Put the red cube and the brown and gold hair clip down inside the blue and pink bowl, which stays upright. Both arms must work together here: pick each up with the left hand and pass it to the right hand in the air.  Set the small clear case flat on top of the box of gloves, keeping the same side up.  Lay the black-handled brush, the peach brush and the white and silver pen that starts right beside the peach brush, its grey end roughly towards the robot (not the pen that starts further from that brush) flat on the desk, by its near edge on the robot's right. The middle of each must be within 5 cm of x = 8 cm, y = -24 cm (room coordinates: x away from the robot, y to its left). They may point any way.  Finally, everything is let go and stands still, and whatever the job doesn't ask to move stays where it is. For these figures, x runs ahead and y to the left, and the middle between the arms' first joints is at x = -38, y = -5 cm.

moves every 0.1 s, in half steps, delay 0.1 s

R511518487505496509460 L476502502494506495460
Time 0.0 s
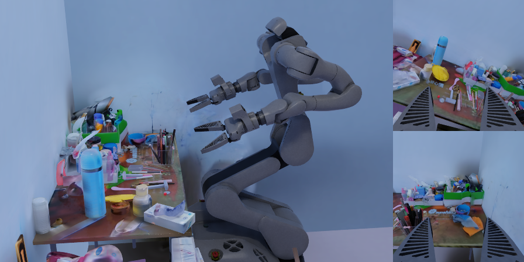C520 R489660775408537488487501599119e653618774 L501658649406533493481466592118e660622679

R525536474510490519460 L449504503489512491460
R535550467510488521460 L427498505485518490460e417622403
R537550468510488521460 L419494504483520490460e390624391
R531542471510488519463 L423492508483518492460
R525534474508490517488 L423490506483518492468
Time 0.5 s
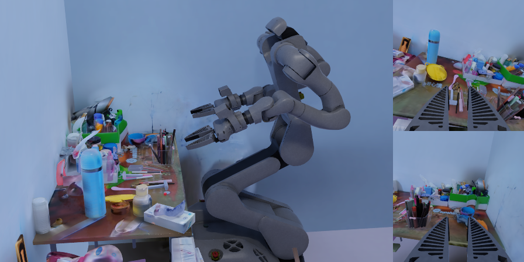C520 R495669769404523483480490597035e655615776 L488660649409541499489477597035e644642664

R518528478507492515500 L423496504483518490484
R516524479507492513500 L426494501483516492495
R507510487503496508500 L423496502483516490500e383502360
R501502494 L423502506483518484500e372458308
L429508489480514482500e374434307
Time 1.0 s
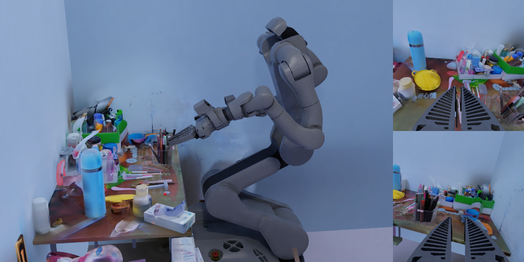C520 R499675765404515478476483595029e653619777 L472661653413548507501488599010e614654644

L427514483479510470500e323418316
L424516476478506460500e307302254
L432520475479500452500e291158232
L445536446476488441500e277076273
L465560402473472429500e276056343
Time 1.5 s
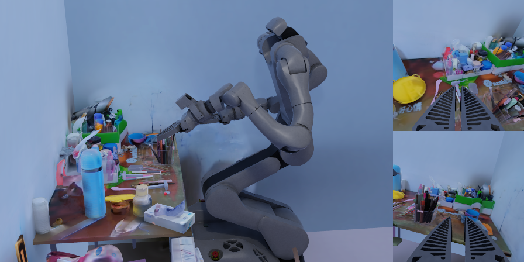C520 R499674765403514478476483596029e652619777 L460660670421557520519491598010e589637613

L475562325470454439500e337112401
L479552263471440449500e408184437
L476534232476434461500e464250456
L475508250482436476500e501320470
L470478312489452491500e518388482
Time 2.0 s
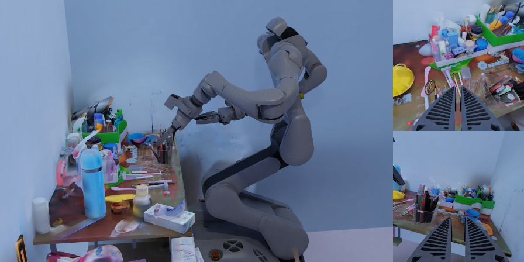C520 R499674765403514478476483596029e652619777 L460672670439579512516497599010e560595597

L460464416493474491500
L479502492497486474500
L462490502493486469500e369350569
L448484495491484465500e361360589
L445490487488482463500e363378609
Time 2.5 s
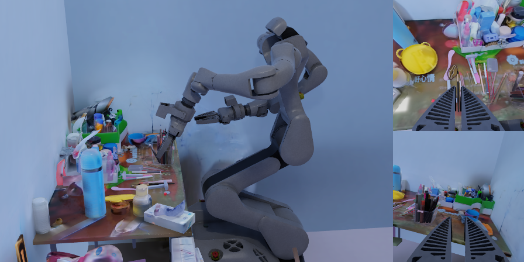C520 R499674765403514478476483596029e652619777 L460679657456590500498499600010e550575600

L437498486489488471500e387420603
L453524503496498480500
L487544509502500484500
L502554504503502490500
L506556503504504496500e484502521
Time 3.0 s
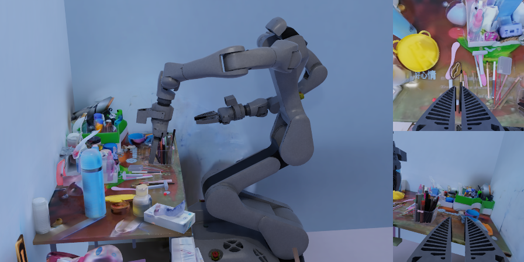C520 R499674765403514478476483596029e652619777 L452684656477597494491504600010e529563618

L510554499502506498500e488498517
L492528501502504502500
L494524501504502502500
L500528496
L502524496502502500500e493500507
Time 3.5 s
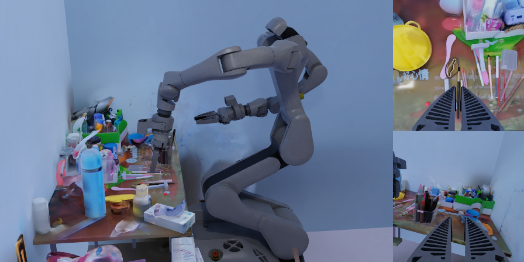C520 R499674765403514478476483596029e652619777 L453695656478598498495501600010e526564621

L502520498e493496511
L492506499
L492506499
L496510498502500500500
L500512498
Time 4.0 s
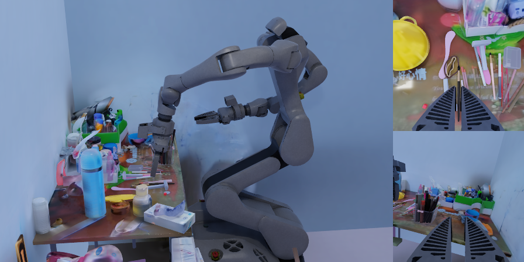C520 R499674765403514478476483596029e652619777 L453699656478598499496500600010e526565622

L502514496
L502510496
L502506496
hold
Le497494506
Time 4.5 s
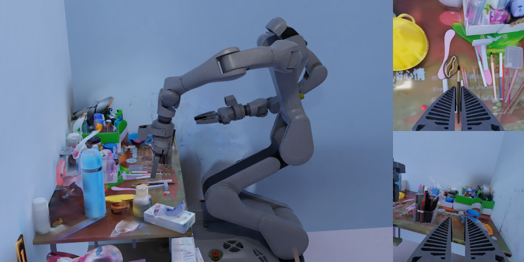C520 R499674765403514478476483596029e652619777 L453700656478598500496499600010e525566622

Le497494506
L496496504
L498498504
hold
hold
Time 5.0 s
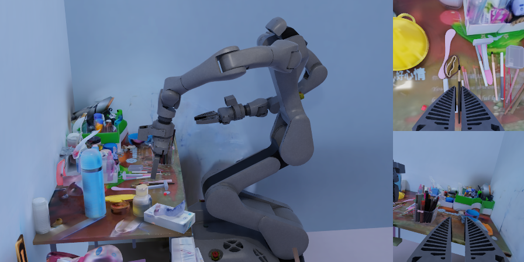C520 R499674765403514478476483596029e652619777 L453701656479598500496500600010e525565622

hold
hold
hold
L502514498
L504526496
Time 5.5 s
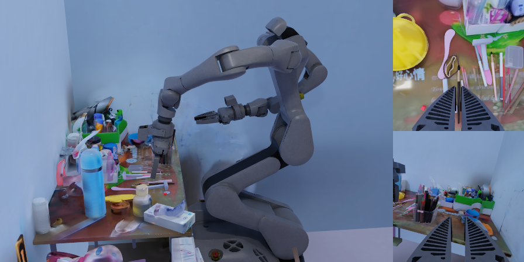C520 R499674765403514478476483596029e652619777 L453701656478598500496499600010e525565623

L509530495
L509524495
L504518496
L504514498
L502510500
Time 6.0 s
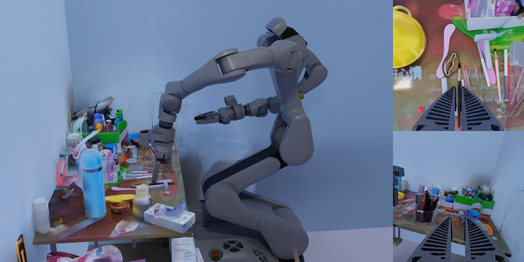C520 R499674765403514478476483596029e652619777 L454706656478598500495499600010e524568623

L500508502
L500510500
L500510500
L502510498
L502508498
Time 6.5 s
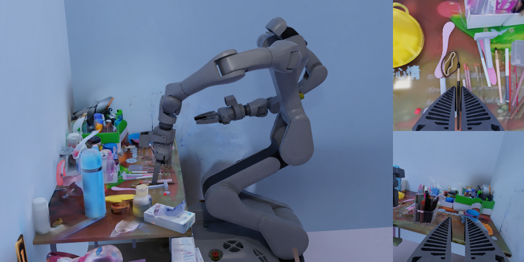C520 R499674765403514478476483596029e652619777 L454707656478598500495499600010e524569623

L502506498
L500504498
L500504498500500500490
L502504498500500500490
hold
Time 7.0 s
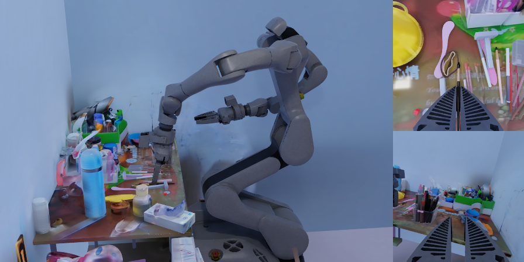C520 R499674765403514478476483596029e652619777 L454708656478598500495499600005e524569623

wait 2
L500500498
hold
L502488498
L502474498
L502448500
L500430502
L496448502
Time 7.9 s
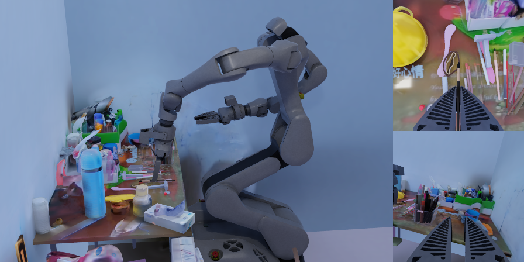C520 R499674765403514478476483596029e652619777 L455702656479598500495499600005e525566622

L496476502
L502494502
L502496504
L502496504
L500496504
L500498504
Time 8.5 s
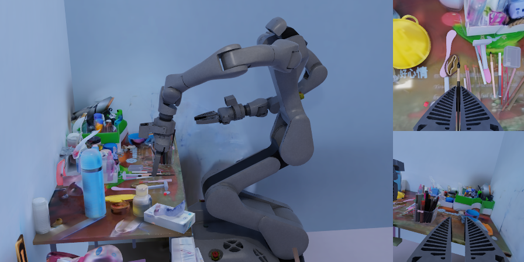C520 R499674765403514478476483596029e652619777 L454698656478598500495499600005e527563621

hold
hold
L499474508500504502496
L498448516502506502496
L495414528506510505496
L495396532505512507496
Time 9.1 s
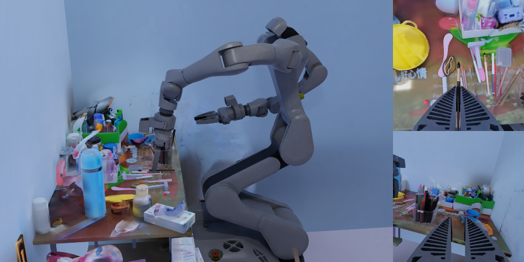C520 R499674765403514478476483596029e652619777 L455691659478597502499498600005e528559620

L495384534505512507496
L494382536505512507496
L495394554509514509496
L495408572511516511496
L498442576511514509496
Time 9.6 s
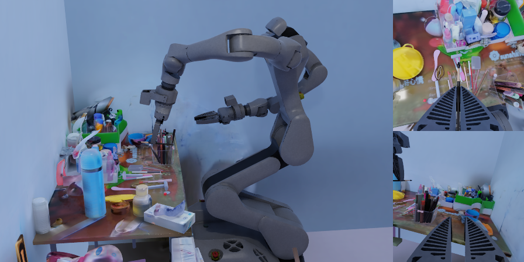C520 R499674765403514478476483596029e652619777 L454664670472596511510492599005e535548618

L499470574509512507496
L499482572508510505496
L497490550506506505496
L499496552504504502496
L500498564504504502496
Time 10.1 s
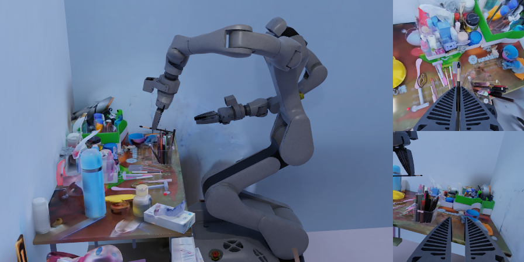C520 R499674765403514478476483596029e652619777 L453657686469593520519486597004e535545620

L500498576
L501502552
L499502552502502500496
L498502564
L498502576
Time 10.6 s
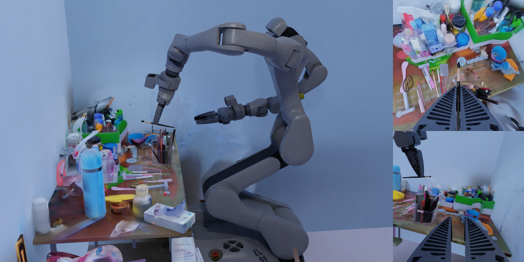C520 R499674765403514478476483596029e652619777 L453656701469592522522484596004e530545627

L499504552500502502496
L497504552
L496502564e479494548
L498502576502502500496
L499502550
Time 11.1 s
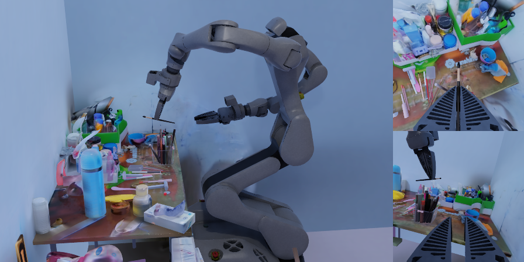C520 R499674765403514478476483596029e652619777 L453656717469592523523484596004e525544637

L499502552
L497502566
L498504578
L499506552
L499508552502502500496
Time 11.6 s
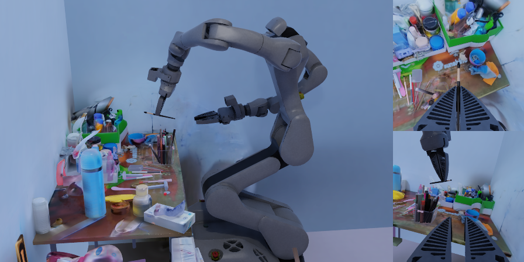C520 R499674765403514478476483596029e652619777 L453656732469592524524483596004e521544648

L498508564
L500510576
L501510552
L504526545496498498496
L501542548494496497496
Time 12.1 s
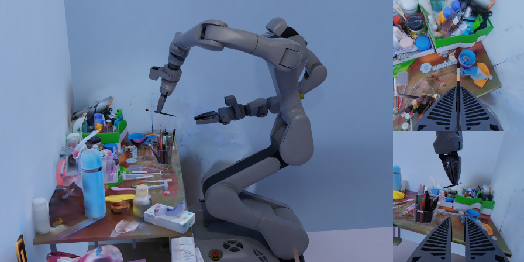C520 R499674765403514478476483596029e652619777 L453658745469592524524483595004e518547659

L506552561494498495496
L506536541
L508548523494498495496e488540535
L507566513490494495496e488552541
L513582515491494493496
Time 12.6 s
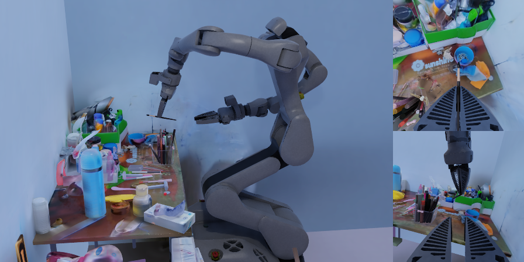C520 R499674765403514478476483596029e652619777 L453668755471594519521487597004e515554673

L509556513494498495496
L506556505492496495496
L504568500488494495496
L512582501489494493496
L512558503492498495496e501554528
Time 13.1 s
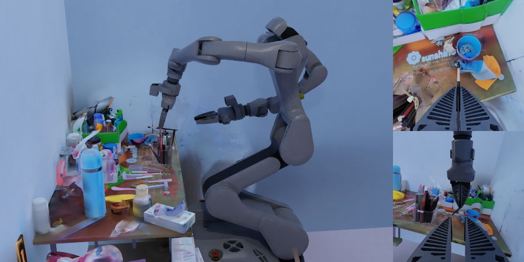C520 R499674765403514478476483596029e652619777 L454683756474596511516493599004e515566684

L512558503492498495496e503558528
L510572501493494493496
L512566503493496493496
L508556503
L506554503e512544523
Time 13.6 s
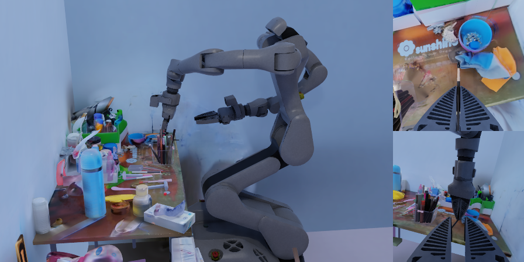C520 R499674765403514478476483596029e652619777 L456697757478598504512498599004e517578694

L506554499e511544515
L508552501
L502532498498500500514
L504514500498500500507
L502504498498500500505
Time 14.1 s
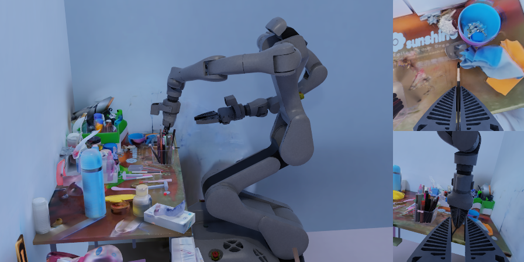C520 R499674765403514478476483596029e652619777 L456707758479598504512499599008e520585699

L498504496
L500504496e497506494
L502504498e495506489
L500478496
L494446497
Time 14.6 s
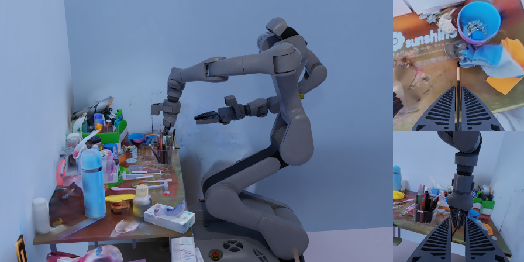C520 R499674765403514478476483596029e652619777 L457707757479598503513500599011e519585697

L486414499506502505500
L480398496511504509500
L473392489513506511500
L471394489515506512500
L477432494509504507500
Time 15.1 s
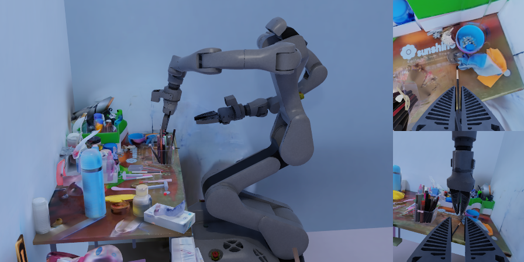C520 R499674765403514478476483596029e652619777 L457687757476597510517494598011e514574683

L480470496504500504500e499476486
L491488505e502488502
L489488505
L491490507
L493490507
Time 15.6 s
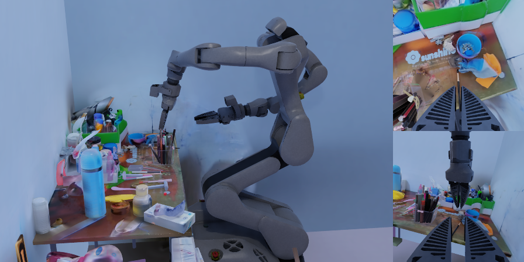C520 R499674765403514478476483596029e652619777 L455682756475596513518491598011e513569678

L494496501
L496498502
hold
hold
L495476489506498505500
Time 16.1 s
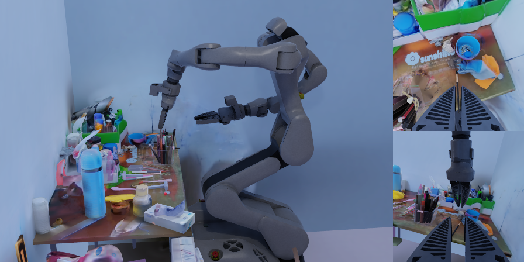C520 R499674765403514478476483596029e652619777 L454681756474596513518491598011e513568676

L492452477509496509500
L482424454513494511500
L476410437517492514500e513432391
L473428427513492511500e519434405
L473446425507492509500
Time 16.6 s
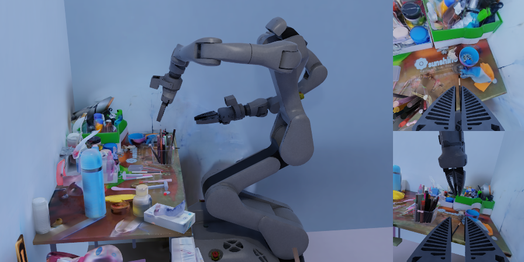C520 R499674765403514478476483596029e652619777 L452668748466592522516483597011e513561660

L477460429506492505500
L485478452504494502500
L485492448
L484498436498496500500e517476470
L482500422498494500500e519472466
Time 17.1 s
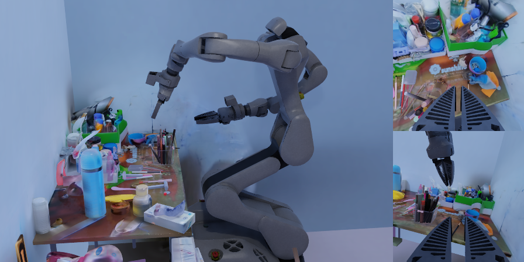C520 R499674765403514478476483596029e652619777 L448661734462590523512480597011e517554646

L487492452
L489494451500498500500
L488500439498496498500
L483502424498494498500
L487500448
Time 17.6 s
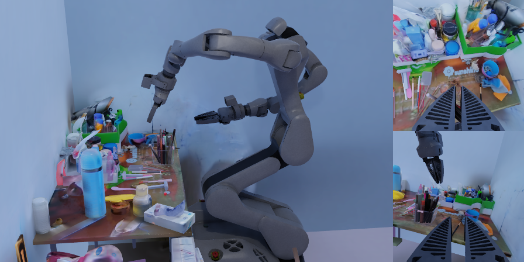C520 R499674765403514478476483596029e652619777 L444661719462590521508481598011e520551639

L487500446
L486502436498496498500e516488477
L482502422498494498500e517488474
L487496450
L487508448498496500500
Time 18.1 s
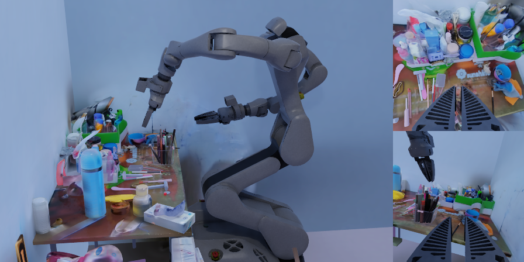C520 R499674765403514478476483596029e652619777 L440661705462590519504481598011e524550633

L488520439496494498500
L485524428496494496500
L493516453
L496532461496496496500
L496552457495496493500
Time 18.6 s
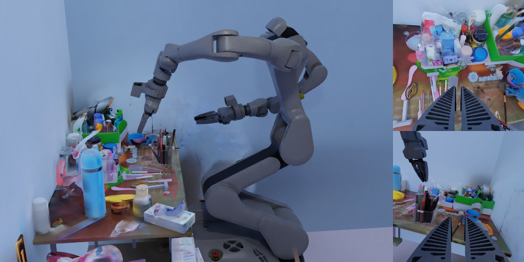C520 R499674765403514478476483596029e652619777 L436664692462591515500483599011e525551630

L499566452493496493500
L501544472494498495500
L506550484495498493500
L505564486493496493500
L508580483491496491500
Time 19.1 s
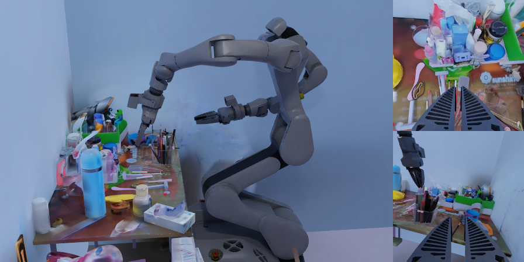C520 R499674765403514478476483596029e652619777 L435676684465593509496488599011e522556632

L503554488494498495500
L505552490494498495500
L505554492495498493500
L505556492493498493500
L507548495494500495500
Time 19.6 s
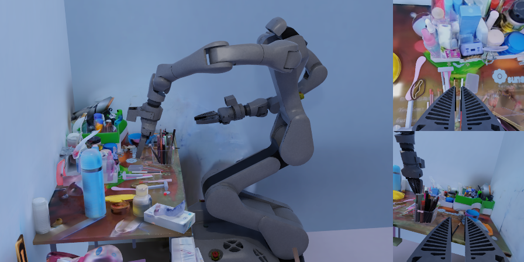C520 R499674765403514478476483596029e652619777 L435690681469595503492494600011e517563638

L509540495496500496500
L507532495496498496500
L504526496
L506522497
L506518497498500498500
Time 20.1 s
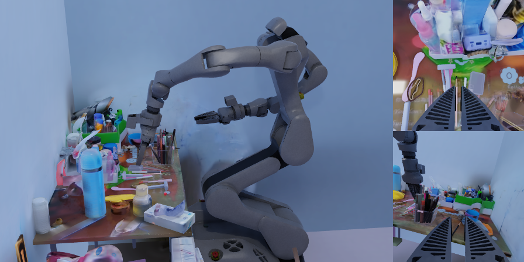C520 R499674765403514478476483596029e652619777 L435697680472596500491497600011e515567642

L504516496
L504516496496500498500
L503516494e494504516
L504516496
L502506500
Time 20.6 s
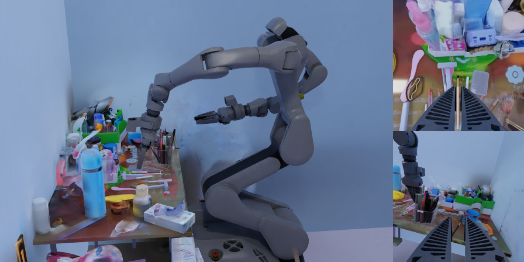C520 R499674765403514478476483596029e652619777 L436701680473596498491499600011e514569644

hold
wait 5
L500512500
L502522500
L504530498
L502530498
